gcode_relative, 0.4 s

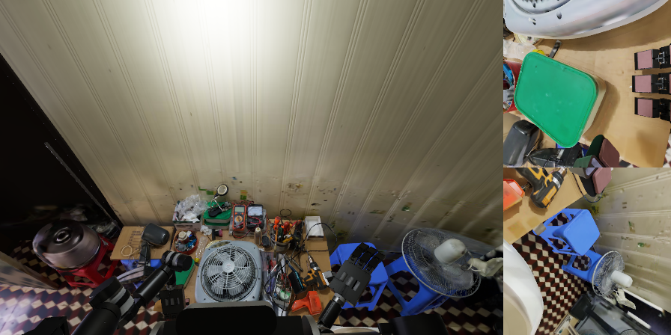R 350 -470 397, 93 2 -37, 1 -100 -2, 117, tips -37 85 167, 68 210 227, 65 238 202, 64 257 170. L 389 395 76, -3 78 -62, 14 62 77, 71, tips -27 -97 158, -15 -171 180, -22 -191 154, -21 -210 126. Camera -48 -41 1521, 69 -2 -73, -4 -100 -1

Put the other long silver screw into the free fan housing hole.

T2 G91 G1 X-12.4 Y-6.0 Z2.4 A-0.3 B0.0 C7.1 S69.9
